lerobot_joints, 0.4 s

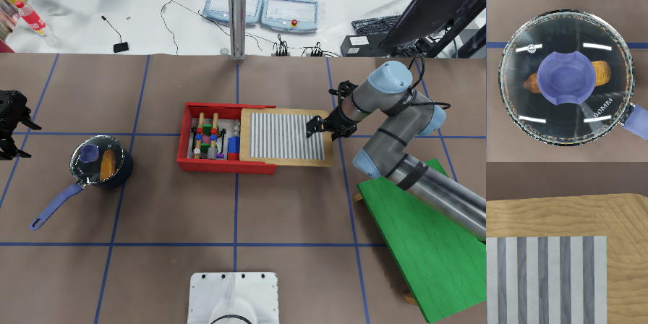R joints 50 -66 86 -65 129 61, 550 -294 83, 1 22 -97, -5 -97 -23, 87. L joints -66 -91 -119 -84 -131 56, 456 530 238, 0 0 -100, -100 0 0, 76. Camera 188 -20 788, 36 -1 -93, 0 -100 1
{"right_j1.pos": 50.0, "right_j2.pos": -66.0, "right_j3.pos": 86.5, "right_j4.pos": -64.5, "right_j5.pos": 129.3, "right_j6.pos": 60.6, "right_grip.pos": 99, "left_j1.pos": -65.6, "left_j2.pos": -91.2, "left_j3.pos": -118.5, "left_j4.pos": -84.3, "left_j5.pos": -131.0, "left_j6.pos": 56.4, "left_grip.pos": 87}

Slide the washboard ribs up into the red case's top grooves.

{"right_j1.pos": 48.5, "right_j2.pos": -63.1, "right_j3.pos": 85.6, "right_j4.pos": -65.7, "right_j5.pos": 128.2, "right_j6.pos": 61.9, "right_grip.pos": 100, "left_j1.pos": -65.6, "left_j2.pos": -91.2, "left_j3.pos": -118.5, "left_j4.pos": -84.3, "left_j5.pos": -131.0, "left_j6.pos": 56.4, "left_grip.pos": 87}
